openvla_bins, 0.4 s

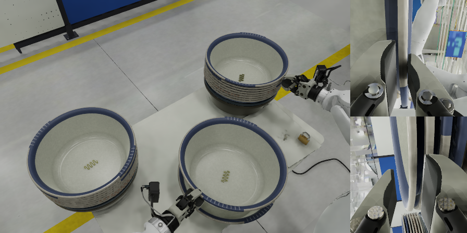R 448 -152 1123, -66 -48 57, 10 70 71, 21. L 68 231 834, 69 -48 54, 10 -68 -72, 9. Camera 1043, 0 -62 -78

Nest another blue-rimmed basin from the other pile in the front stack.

119 120 133 128 128 128 40 128 160 168 128 128 128 0
